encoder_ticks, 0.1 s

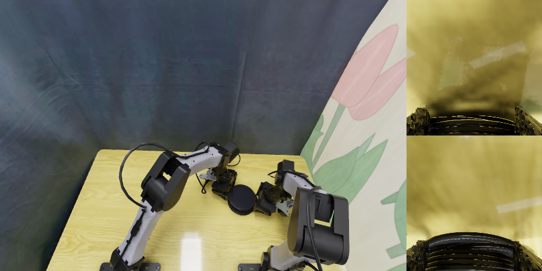R joints -15 87 43 -41 -21 97, 250 -234 20, 16 32 -93, -93 37 -3, 69. L joints -43 131 101 -54 20 -107, 298 -120 15, -17 -32 -93, 89 -46 -1, 69. Camera -116 -5 816, 68 -1 -74, 0 -100 1
1878,3040,2537,1579,1809,3148,69,1564,3538,3197,1430,2276,834,69

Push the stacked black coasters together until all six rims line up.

1888,3041,2543,1555,1834,3162,87,1581,3527,3171,1442,2305,852,87
